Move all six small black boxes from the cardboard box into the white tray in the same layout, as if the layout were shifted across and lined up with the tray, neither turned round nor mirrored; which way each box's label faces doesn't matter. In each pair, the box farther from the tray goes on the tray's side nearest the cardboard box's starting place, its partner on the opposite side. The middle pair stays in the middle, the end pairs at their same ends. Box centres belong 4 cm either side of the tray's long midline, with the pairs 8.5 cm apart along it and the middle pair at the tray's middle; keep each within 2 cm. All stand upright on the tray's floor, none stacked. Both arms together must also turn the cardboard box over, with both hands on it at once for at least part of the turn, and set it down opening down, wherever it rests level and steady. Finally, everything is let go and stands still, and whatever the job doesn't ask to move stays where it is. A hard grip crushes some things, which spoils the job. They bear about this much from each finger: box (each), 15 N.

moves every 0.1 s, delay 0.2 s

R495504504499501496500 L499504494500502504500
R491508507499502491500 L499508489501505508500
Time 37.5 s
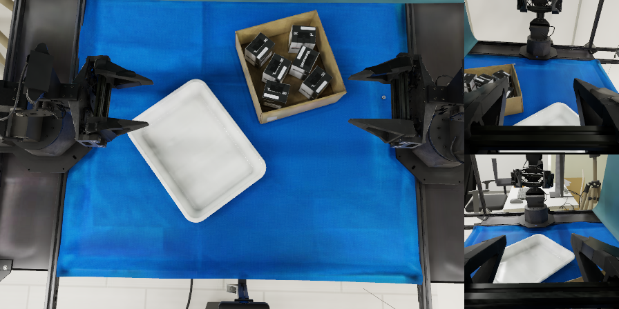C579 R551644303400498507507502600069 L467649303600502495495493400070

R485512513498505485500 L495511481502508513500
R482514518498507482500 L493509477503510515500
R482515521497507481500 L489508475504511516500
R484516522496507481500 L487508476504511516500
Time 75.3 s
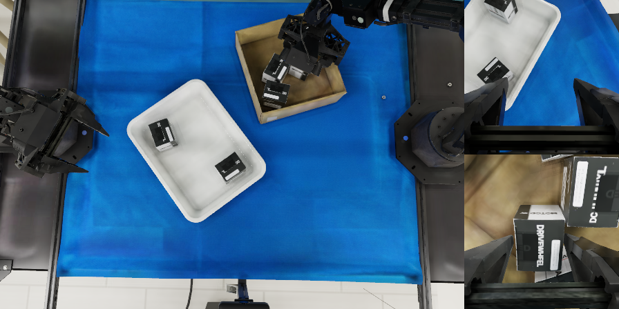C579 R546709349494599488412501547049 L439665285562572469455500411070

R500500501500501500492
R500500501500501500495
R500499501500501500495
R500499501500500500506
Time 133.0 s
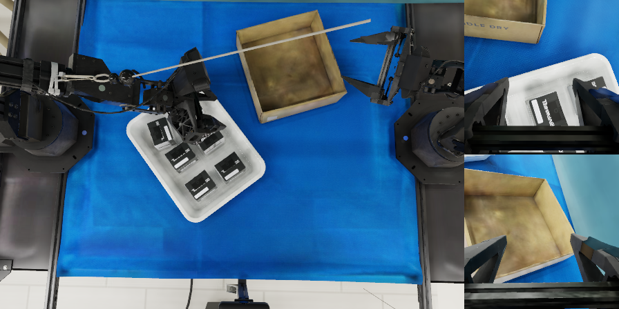C579 R563681338413537533513454588069 L496688313574568505525480405068

R512507524488493497500 L510498540511500490500
R509507517488490497500 L511498541513502490500
R508505514489492498500 L509498536512501492500
R509504513489492498500 L509505536510499495500
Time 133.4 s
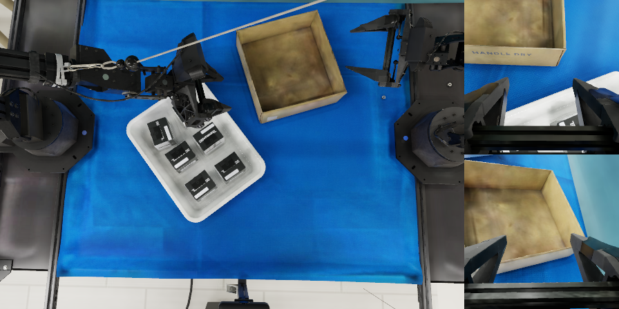C579 R566684345412543520505466594069 L500687324581558511522488403068

R507504511490492498500 L509512532508499497500
R508504511491493498500 L509513533507498497500
R505502508494496498500 L507506524505498497500
R506503509492494497500 L507498514502498497500
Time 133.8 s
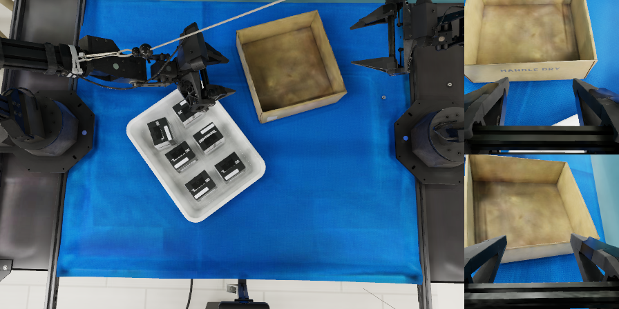C579 R569686348412548504492479598069 L502692335583554517520499402068

R508504511490490496500 L506495508501498497500
R507503510492493497500 L505494507
R506505509493496498500 L505494506
R504506507495497499500 L505495505
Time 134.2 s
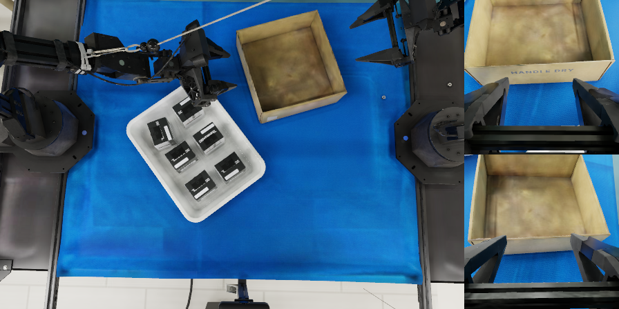C579 R570688350415552489482490598069 L503693337583553518521500402068

R503506507495498499500 L503496505
R503505507495499499500 L502497503
R503504507495499499500 L501498502
R503504507496499499500 L501498501
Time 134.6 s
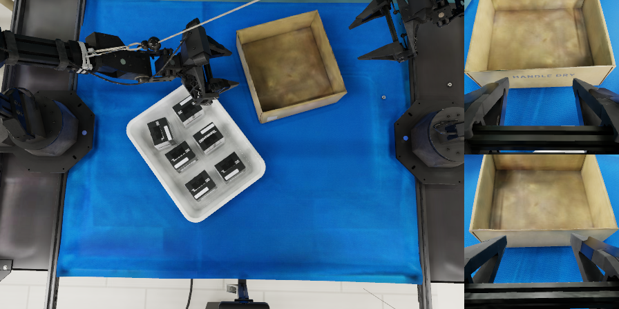C579 R571691352417552482477497597069 L504692338584551519522500402068

R503504508496499499500
R502502506
R502499504
R502497503
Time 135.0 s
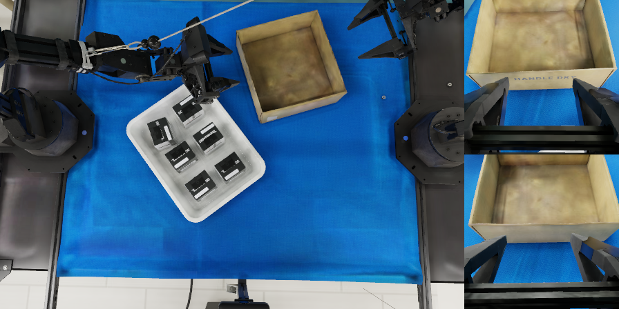C579 R572693353418553477474502597069 L504691338584551519522500402068

R501497503
R501497504
R501497504
R501497503
R500498502
